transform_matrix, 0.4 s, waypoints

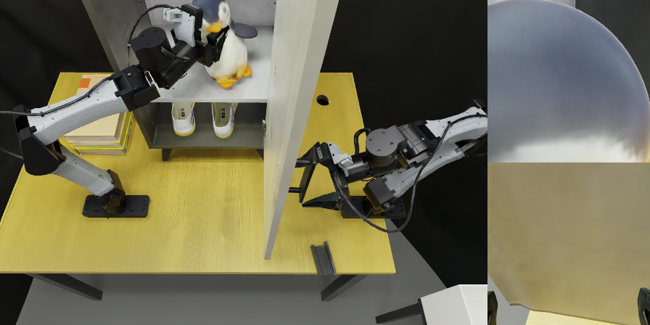R -74 -132 326, -15 93 -34, 99 16 0, 98. L 262 72 480, 80 -59 9, -59 -80 5, 60. Camera -414 0 998, 51 0 -86, 0 -100 0
right matrix: -0.059 0.987 -0.148 -0.074 0.334 0.159 0.929 -0.132 0.941 0.005 -0.340 0.326; gripper: 0.098
left matrix: -0.046 -0.594 0.803 0.262 0.098 -0.803 -0.588 0.072 0.994 0.051 0.095 0.480; gripper: 0.060

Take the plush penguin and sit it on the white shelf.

right matrix: -0.059 0.984 -0.167 -0.079 0.341 0.177 0.923 -0.133 0.938 -0.002 -0.346 0.327
left matrix: -0.046 -0.581 0.813 0.264 0.089 -0.813 -0.576 0.074 0.995 0.046 0.089 0.480; gripper: 0.021
